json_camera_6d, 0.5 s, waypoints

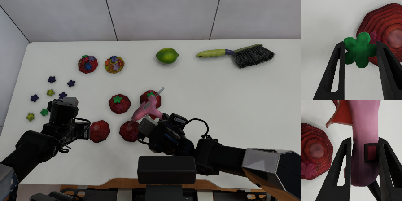R 39 57 760, -24 -44 86, 49 -83 -29, 24. L -235 84 818, 8 -10 99, 100 5 -8, 29. Camera 846, -5 -42 -91
{"right": {"position": [0.039, 0.057, 0.760], "rotation": [-0.841, -0.350, -0.413, 0.485, -0.825, -0.289], "gripper": 0.024}, "left": {"position": [-0.235, 0.084, 0.818], "rotation": [0.038, -0.994, -0.102, 0.996, 0.046, -0.078], "gripper": 0.029}}

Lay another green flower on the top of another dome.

{"right": {"position": [0.039, 0.057, 0.760], "rotation": [-0.842, -0.350, -0.412, 0.485, -0.826, -0.289], "gripper": 0.000}, "left": {"position": [-0.196, 0.088, 0.831], "rotation": [0.159, -0.981, -0.115, 0.976, 0.174, -0.134], "gripper": 0.010}}
